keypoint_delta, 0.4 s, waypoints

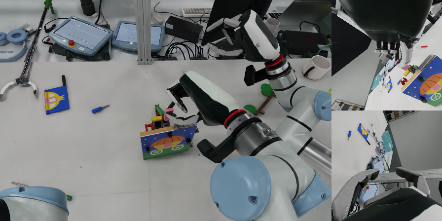R 149 423 520, -94 27 22, -19 -92 33, 34, tips 26 105 205, 30 152 206, 11 102 144, -14 105 142, -31 108 141. L 30 518 316, -73 69 5, -12 -21 97, 9, tips -27 107 206, -30 130 207, -15 98 148, 10 103 143, 26 109 141. Camera 804, 4 85 52, 100 -4 0

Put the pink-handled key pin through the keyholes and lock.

R500500500501505499499496501t500500500i500499500 L498504508500502487498497504t500499501i500500500r500500500l500500500
